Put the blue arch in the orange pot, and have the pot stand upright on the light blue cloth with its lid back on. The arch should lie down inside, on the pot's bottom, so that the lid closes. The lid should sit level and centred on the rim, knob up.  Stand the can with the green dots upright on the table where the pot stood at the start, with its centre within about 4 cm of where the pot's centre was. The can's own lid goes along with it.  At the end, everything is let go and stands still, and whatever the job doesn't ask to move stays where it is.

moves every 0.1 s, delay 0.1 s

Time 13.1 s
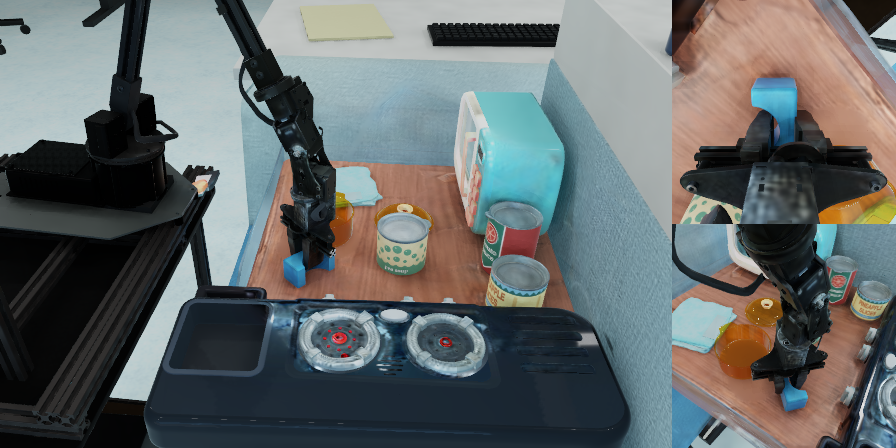C535 R496627409499600500435499576018

R505467496499499498490
R507462502498490497490
R507461508498482497490
R507469513499480497490
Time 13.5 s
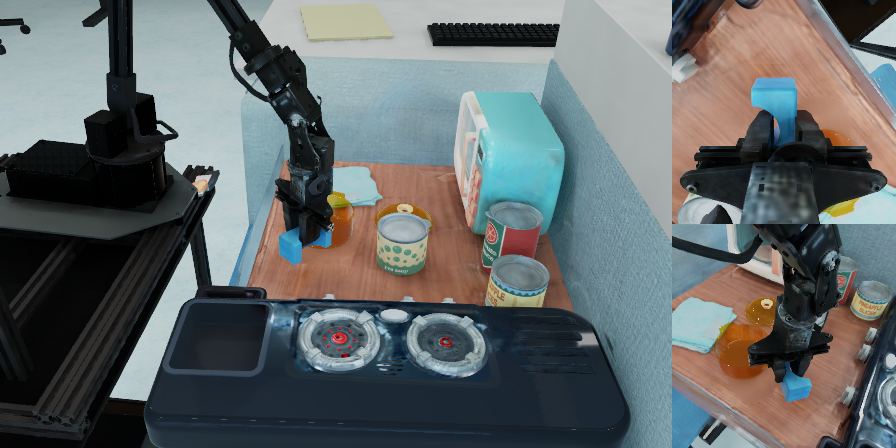C535 R495617410497600501430498572018

R508478516499481497490
R505489521499482499490
R504495525499482499490
R506496528499481499490
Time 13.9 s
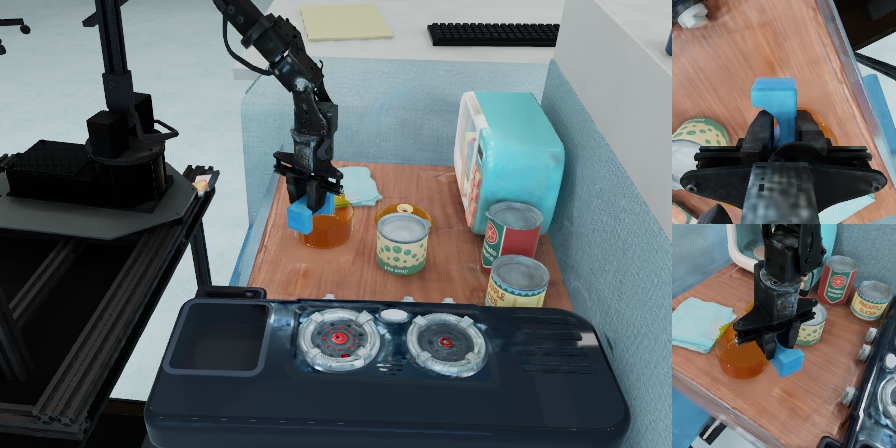C535 R497611417499600500415499553018

R509495528499480498490
R508498526500480499490
R506500522500481500490
R505501517499481499490
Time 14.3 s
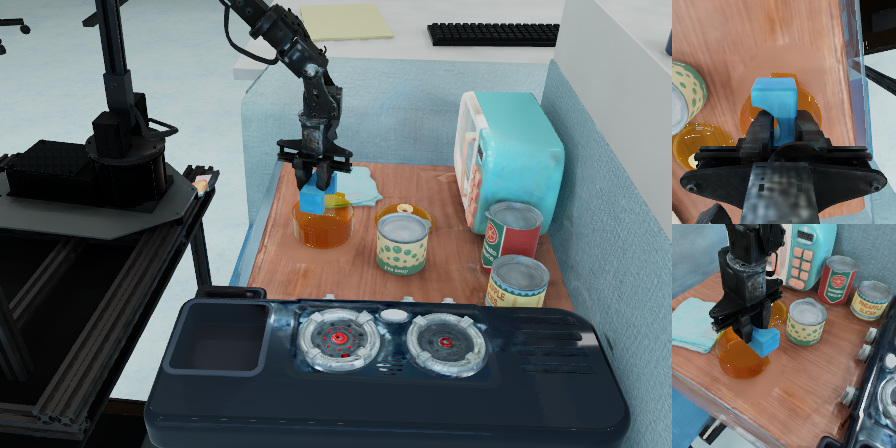C535 R499610427499600500405499530018

R506501514499481498490
R504505508500488499490
R501507504500494500490
R501508502500496500490
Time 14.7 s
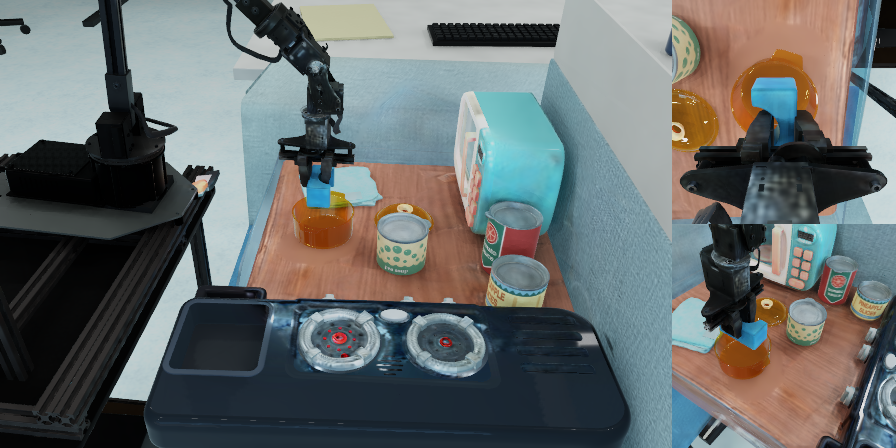C535 R499612431498600500401498511018

R500506503
R501506502
R501507501
R500506500
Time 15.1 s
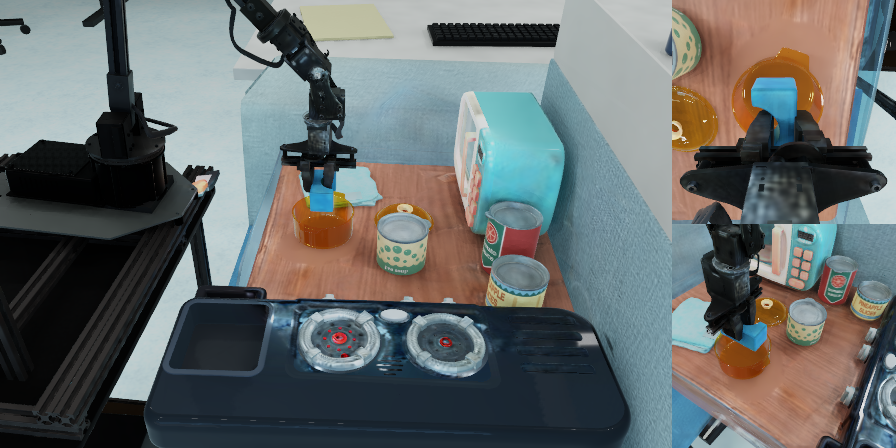C535 R500614432499600500400499509018

R500504500
R500504500
R500503501
hold
